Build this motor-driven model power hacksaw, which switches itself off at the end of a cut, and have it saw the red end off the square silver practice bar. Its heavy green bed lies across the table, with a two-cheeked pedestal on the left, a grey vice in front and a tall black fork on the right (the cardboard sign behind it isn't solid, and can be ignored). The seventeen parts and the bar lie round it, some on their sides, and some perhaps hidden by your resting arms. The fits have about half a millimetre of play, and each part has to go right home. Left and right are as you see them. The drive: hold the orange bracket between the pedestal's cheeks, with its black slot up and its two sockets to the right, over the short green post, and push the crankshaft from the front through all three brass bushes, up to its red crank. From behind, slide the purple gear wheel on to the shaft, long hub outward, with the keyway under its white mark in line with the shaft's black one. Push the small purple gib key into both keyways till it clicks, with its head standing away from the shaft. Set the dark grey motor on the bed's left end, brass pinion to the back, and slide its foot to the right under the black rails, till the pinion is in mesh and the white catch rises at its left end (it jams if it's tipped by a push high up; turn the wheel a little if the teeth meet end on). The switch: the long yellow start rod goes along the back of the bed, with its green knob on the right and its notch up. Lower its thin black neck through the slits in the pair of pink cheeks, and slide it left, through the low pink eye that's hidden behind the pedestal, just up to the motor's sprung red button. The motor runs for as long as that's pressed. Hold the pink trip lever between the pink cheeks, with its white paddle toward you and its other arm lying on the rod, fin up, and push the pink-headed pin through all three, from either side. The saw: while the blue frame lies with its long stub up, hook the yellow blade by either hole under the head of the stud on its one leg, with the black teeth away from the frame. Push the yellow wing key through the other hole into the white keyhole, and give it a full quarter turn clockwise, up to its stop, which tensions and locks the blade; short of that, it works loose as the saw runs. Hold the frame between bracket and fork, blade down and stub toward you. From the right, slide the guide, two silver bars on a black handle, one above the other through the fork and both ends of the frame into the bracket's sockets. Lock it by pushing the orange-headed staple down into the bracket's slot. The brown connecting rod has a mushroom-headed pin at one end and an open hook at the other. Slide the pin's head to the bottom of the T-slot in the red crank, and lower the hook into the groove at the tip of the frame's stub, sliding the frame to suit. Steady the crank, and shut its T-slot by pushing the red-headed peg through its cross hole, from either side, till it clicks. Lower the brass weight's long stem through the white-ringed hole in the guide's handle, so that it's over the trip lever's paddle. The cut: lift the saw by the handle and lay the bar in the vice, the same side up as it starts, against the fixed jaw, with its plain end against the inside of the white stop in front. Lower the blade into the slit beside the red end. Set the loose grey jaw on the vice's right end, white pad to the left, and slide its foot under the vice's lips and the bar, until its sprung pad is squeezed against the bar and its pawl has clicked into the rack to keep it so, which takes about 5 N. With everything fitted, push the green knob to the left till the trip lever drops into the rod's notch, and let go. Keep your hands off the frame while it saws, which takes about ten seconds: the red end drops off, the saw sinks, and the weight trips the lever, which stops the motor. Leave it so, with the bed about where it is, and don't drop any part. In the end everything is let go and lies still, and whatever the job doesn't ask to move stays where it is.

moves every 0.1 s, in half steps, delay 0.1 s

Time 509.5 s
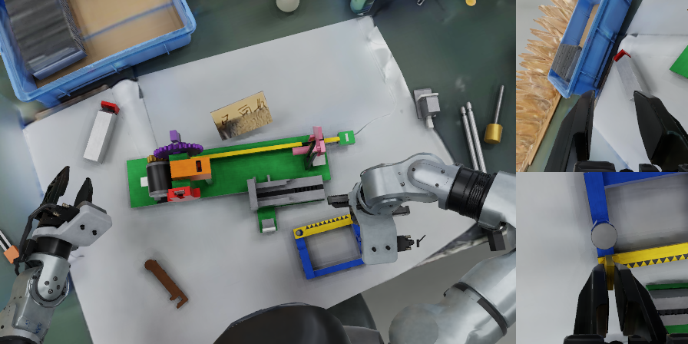C580 R537699266501599484400500495006e575632258 L427680282509537592556575464033e428635204

R500502500500544500495
R500502500498544499495
R500502500498542499495
R500502500498542499495
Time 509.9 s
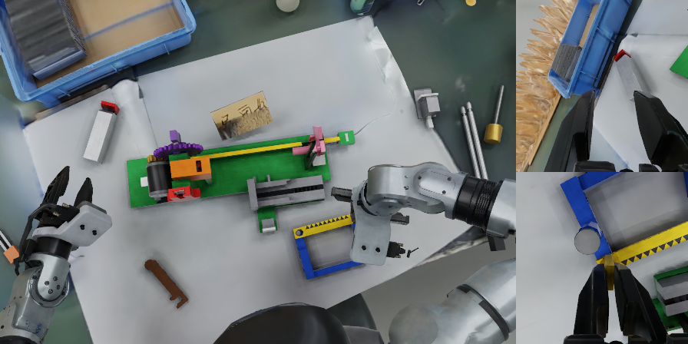C580 R537699266497599484402500520006e576631257 L427680282509537592556575464033e428635204

R500502500500544500495
R500502500500544500495
R500502500500544500495
R500502500500544500495
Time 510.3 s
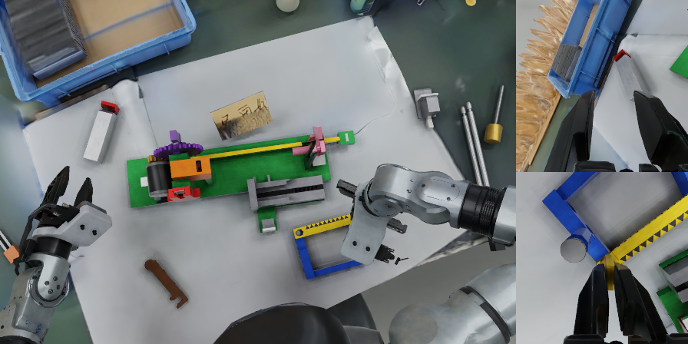C580 R537699266493599486411500546005e578630255 L427680282509537592556575464033e428635204

R500502500500544500495
R500502500500544500495
R502502501498542499495
R502502501498542499495e507510491
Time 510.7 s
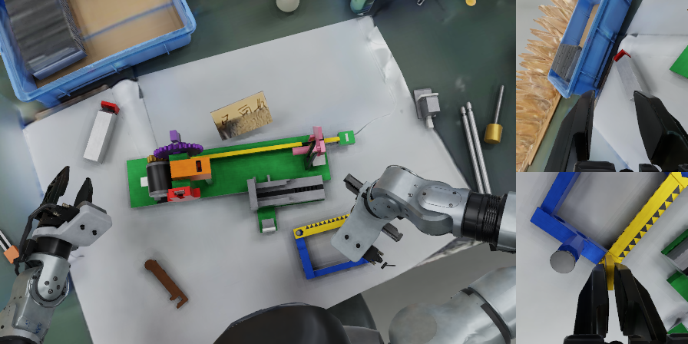C580 R537699266490599488424500565005e578630254 L427680282509537592556575464033e428635204

R500502500500544500495e506512493
R500500500500544500495
R500500500500544500495
R500502500500542500495
